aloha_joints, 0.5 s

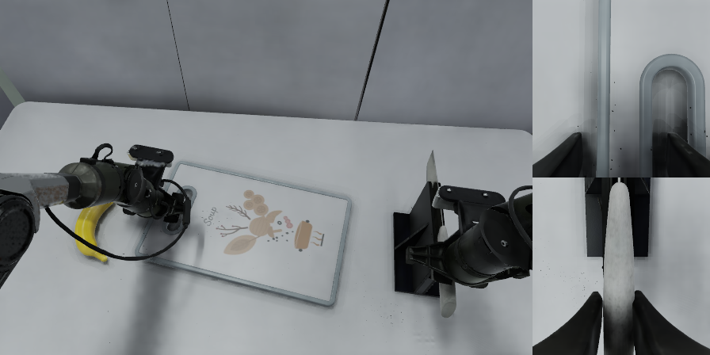R joints 20 86 -53 -7 52 26, 279 -225 134, 18 -2 -98, -5 -100 1, 18. L joints -7 115 -61 -2 17 2, 413 247 13, 35 -5 -93, -14 -99 0, 55. Camera 18 8 710, 57 6 -82, 10 -99 0
[-0.126, 2.012, -1.060, -0.034, 0.302, 0.044, 0.55, 0.354, 1.503, -0.922, -0.129, 0.910, 0.461, 0.18]

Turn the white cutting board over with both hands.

[-0.125, 2.007, -1.055, -0.038, 0.301, 0.054, 0.00, 0.357, 1.488, -0.944, -0.126, 0.945, 0.458, 0.45]
